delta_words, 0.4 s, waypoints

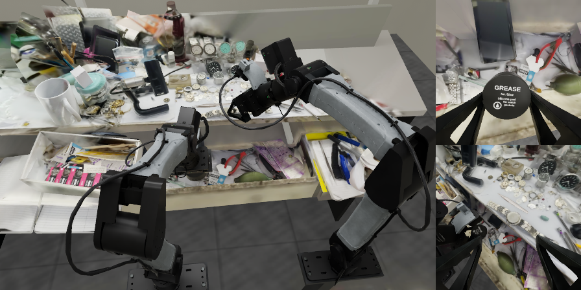R 67 548 595, -56 72 42, 67 9 73, 89. L -68 719 504, 11 94 32, 99 -12 2, 70. Camera 812, 0 77 64, 100 0 0

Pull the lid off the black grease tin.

R right 17 up 19 near 29 tipaway 9 ccw 15 tipleft 19 open 1 L right 16 up 79 away 3 tipaway 8 cw 12 tipright 21 close 41
